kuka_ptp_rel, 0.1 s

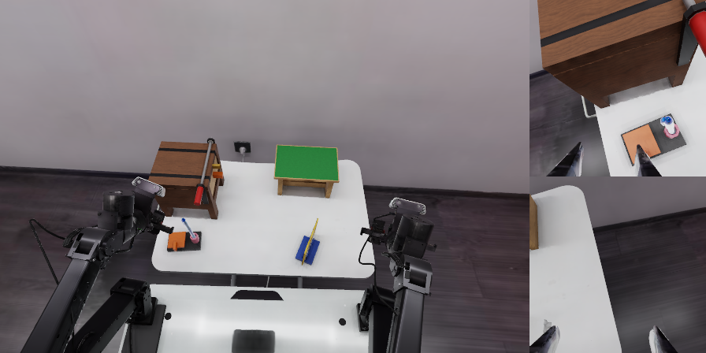R joints -16 25 32 -49 -1 -1, 193 -357 229, 71 -19 -67, -26 -97 0, 56. L joints -8 34 39 -48 -2 14, 219 279 252, 70 -7 -71, -29 -94 -19, 34. Camera -185 -49 1007, 57 4 -82, 3 -100 -2

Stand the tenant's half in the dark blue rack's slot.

R: GRIP(55.5)
L: PTP_REL {A1 2.46, A2 -2.48, A3 -1.89, A4 -0.06, A5 0.48, A6 -3.03}
L: GRIP(34.4)
